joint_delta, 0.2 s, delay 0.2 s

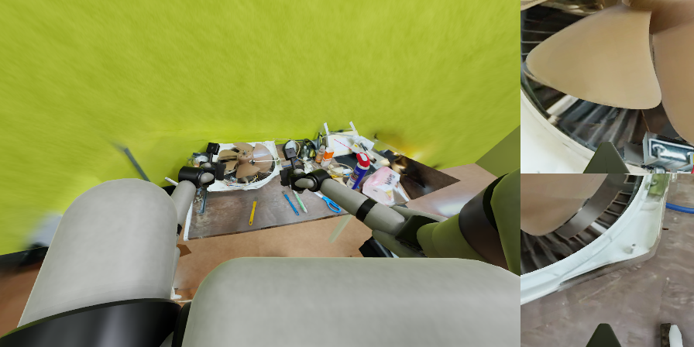R joints -18 23 -41 -89 40 27 19, 603 -45 144, 74 27 -61, 34 -94 -1, 0. L joints 0 26 -2 -106 21 44 -6, 613 240 161, 77 -16 -62, -20 -98 0, 0. Torso joints 705. Base. Camera 63 59 702, 69 1 -72, 1 -100 0

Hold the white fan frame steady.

B519504500
